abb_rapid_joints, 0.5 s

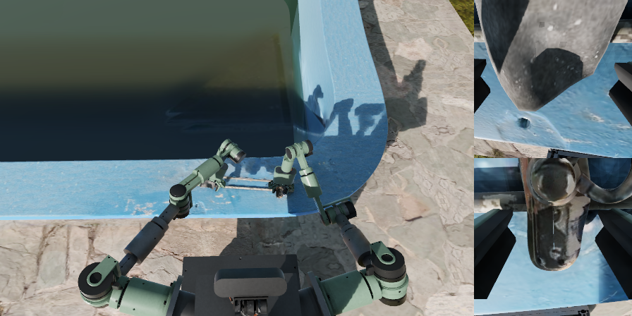R joints 147 -88 -93 -62 18 120 30, 500 -214 26, -9 0 -100, -12 -99 1, 52. L joints 9 108 -12 -12 -76 96 -32, 528 151 29, -17 29 -94, -22 -94 -25, 74. Camera -86 40 1388, 50 -3 -87, -3 -100 1
T_ROB_R: MoveAbsJ [147.2,-88.2,-93.0,-62.0,17.9,120.3,29.7], vmax, fine, tool0;
T_ROB_R: g_MoveTo 52.2;
T_ROB_L: MoveAbsJ [9.0,108.3,-11.7,-11.5,-76.4,96.4,-31.7], vmax, fine, tool0;
T_ROB_L: g_MoveTo 73.8;

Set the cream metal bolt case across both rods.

T_ROB_R: MoveAbsJ [148.7,-88.0,-92.4,-64.1,18.1,124.0,30.2], vmax, fine, tool0;
T_ROB_R: g_MoveTo 54.0;
T_ROB_L: MoveAbsJ [7.4,104.9,-13.7,-19.5,-76.1,100.0,-35.8], vmax, fine, tool0;
T_ROB_L: g_MoveTo 75.2;
